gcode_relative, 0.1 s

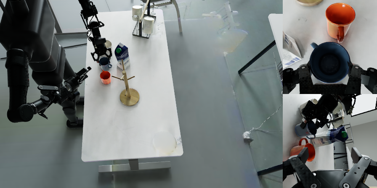R 264 -112 187, 60 76 -26, 39 0 92, 88. L 335 41 46, 19 -59 -79, -95 -31 0, 66. Camera 562 -919 1443, 1 46 -89, 100 -3 0

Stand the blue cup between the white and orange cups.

T1 G91 G1 X0.0 Y0.0 Z0.0 A0.0 B0.0 C0.0 S88.8
T2 G91 G1 X0.0 Y0.0 Z0.0 A0.0 B0.0 C0.0 S25.3
